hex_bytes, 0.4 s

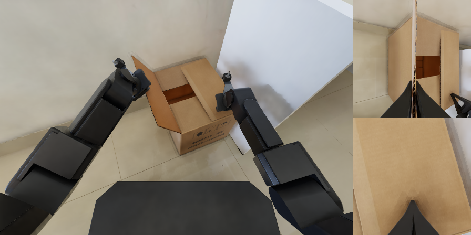R 199 562 393, -6 89 45, 99 -1 14, 0. L -114 466 402, 30 77 57, 77 -54 33, 5. Base. Camera 863, 0 87 50, 100 0 0

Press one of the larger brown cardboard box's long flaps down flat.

80F7FD7FC800800800FFF8017F27F88157F97EFBFA800800800
